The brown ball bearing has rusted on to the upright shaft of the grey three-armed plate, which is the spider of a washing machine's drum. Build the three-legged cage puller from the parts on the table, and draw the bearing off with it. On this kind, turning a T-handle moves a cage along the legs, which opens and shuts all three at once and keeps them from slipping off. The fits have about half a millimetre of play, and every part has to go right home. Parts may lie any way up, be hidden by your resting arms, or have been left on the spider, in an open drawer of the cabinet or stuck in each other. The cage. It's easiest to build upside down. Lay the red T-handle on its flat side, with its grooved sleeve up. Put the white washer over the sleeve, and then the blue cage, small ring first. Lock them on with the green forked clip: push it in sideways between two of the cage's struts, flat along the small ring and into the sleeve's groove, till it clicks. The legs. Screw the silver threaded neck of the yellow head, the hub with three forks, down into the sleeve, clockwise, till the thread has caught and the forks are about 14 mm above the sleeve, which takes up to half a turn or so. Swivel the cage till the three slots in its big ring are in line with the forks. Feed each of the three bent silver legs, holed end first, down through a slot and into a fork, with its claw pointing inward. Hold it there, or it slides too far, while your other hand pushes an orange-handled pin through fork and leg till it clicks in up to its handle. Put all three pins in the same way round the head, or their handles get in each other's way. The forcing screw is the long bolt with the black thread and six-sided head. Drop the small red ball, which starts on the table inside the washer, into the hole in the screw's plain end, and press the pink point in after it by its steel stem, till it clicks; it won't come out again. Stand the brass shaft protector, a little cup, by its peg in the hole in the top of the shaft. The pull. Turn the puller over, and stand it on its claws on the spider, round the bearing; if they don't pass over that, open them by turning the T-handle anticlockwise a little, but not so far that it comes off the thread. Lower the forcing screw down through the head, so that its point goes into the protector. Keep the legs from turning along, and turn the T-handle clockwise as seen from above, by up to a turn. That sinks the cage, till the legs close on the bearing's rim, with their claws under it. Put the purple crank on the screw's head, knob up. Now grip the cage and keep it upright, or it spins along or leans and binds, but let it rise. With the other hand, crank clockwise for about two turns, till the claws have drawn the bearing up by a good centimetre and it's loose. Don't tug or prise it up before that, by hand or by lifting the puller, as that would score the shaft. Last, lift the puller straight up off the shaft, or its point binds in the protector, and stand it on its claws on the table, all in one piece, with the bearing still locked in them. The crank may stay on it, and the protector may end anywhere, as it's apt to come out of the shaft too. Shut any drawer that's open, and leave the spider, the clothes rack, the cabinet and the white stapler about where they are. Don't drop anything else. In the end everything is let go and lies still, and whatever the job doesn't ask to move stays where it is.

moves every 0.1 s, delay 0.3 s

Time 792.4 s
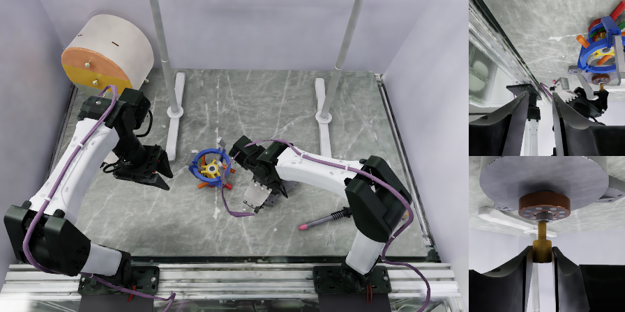C559 R544716375526586544413501550022 L467688342520598494522501598029

hold
hold
R499499500
R499498500
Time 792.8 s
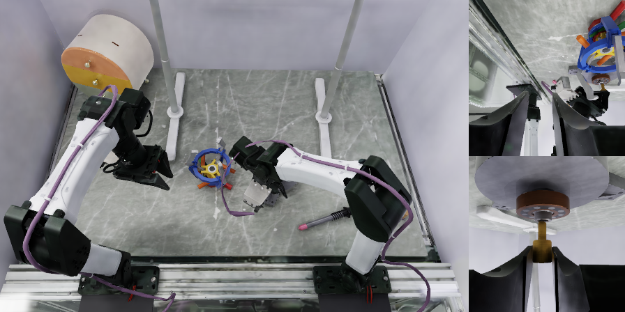C559 R544716375527585546413500550022 L467688342520598494522501598029

R498497499
R496498498
R495498497
R493498497
R493498497
R492498497
R493498498
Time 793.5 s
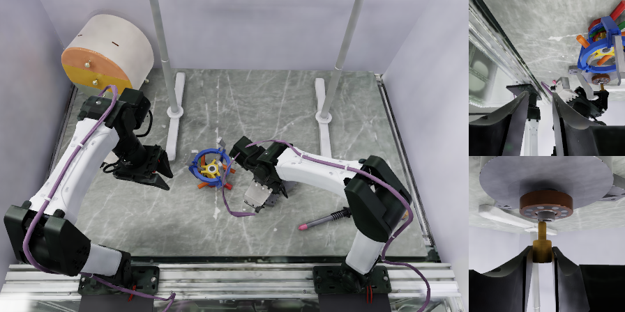C559 R544716375528585545413502550022 L467688342520598494522501598029

R493498499
R493498499
R493498499
R493498499
R494499499
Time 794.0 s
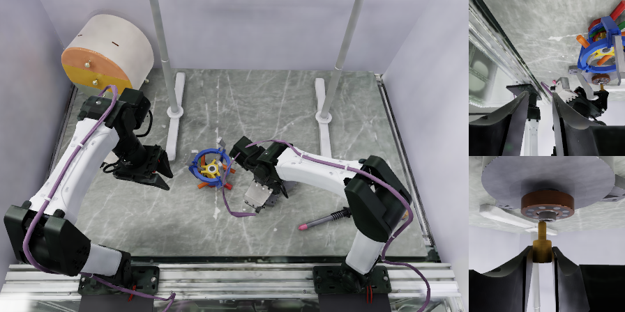C559 R545716375528585545413502550022 L467688342520598494522501598029

R496500499
hold
hold
hold
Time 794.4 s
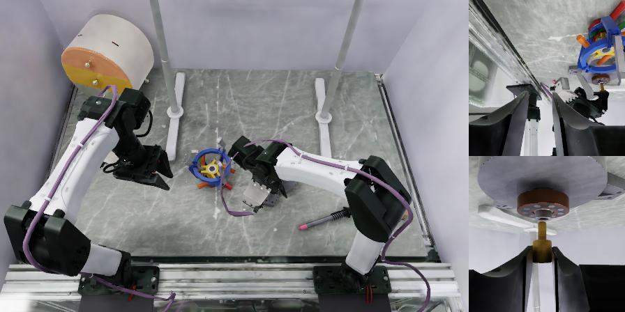C559 R543715375527585545414501550022 L467688342520598494522501598029

hold
R500501500
R499502500
R499503499
R499504499
R500504500
R500505500
R501508500
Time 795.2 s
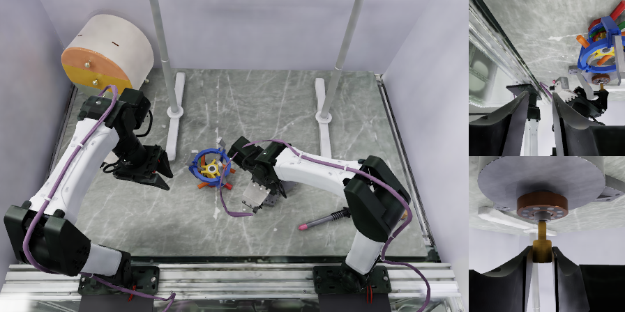C559 R543716374526586545413501550022 L467688342520598494522501598029

R501511500
R502511499
R502513499
R502515499
R502514499
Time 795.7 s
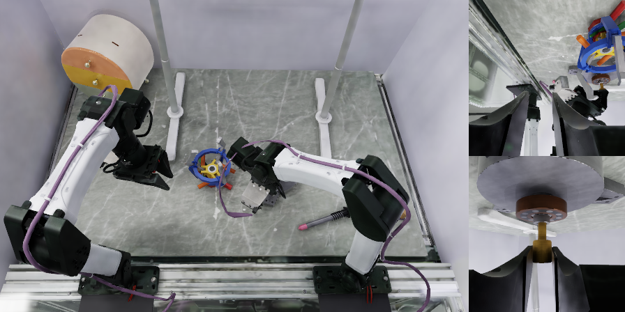C559 R543716374527585544413501550022 L467688342520598494522501598029

R502511499
R502508499
R502506499
R502506499
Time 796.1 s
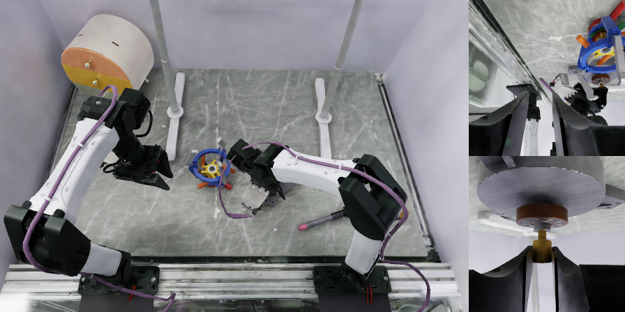C559 R543719374527585544414501550022 L467688342520598494522501598029

R501505499
R501504499
R501502499
R501502499
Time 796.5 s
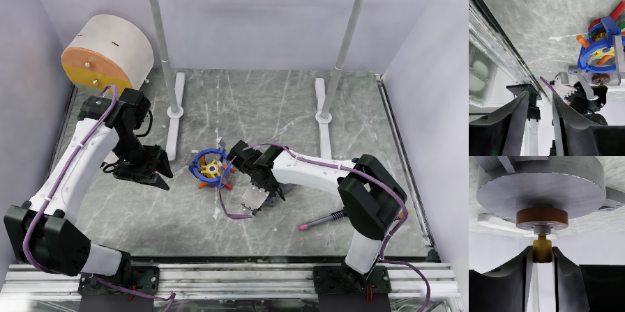C559 R543720374527585545414501550022 L467688342520598494522501598029

hold
hold
hold
hold
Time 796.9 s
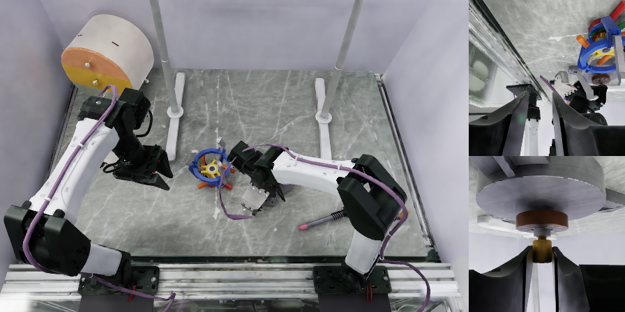C559 R543720374526585545414500550022 L467688342520598494522501598029

hold
R500502500
R499504500
R499504500
R499503500
R499501500500500501520
R499500500501500501520
R499500500500500501519
hold
